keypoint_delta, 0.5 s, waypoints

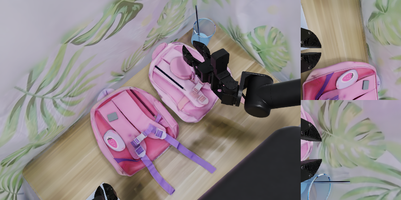R 148 849 467, -43 31 85, 89 -1 46, 36. L -151 862 -40, -34 75 57, 86 0 51, 8. Camera 987, 0 96 29, 100 0 0

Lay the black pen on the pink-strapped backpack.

R545500593522481522519482508 L500500500496500497504500502
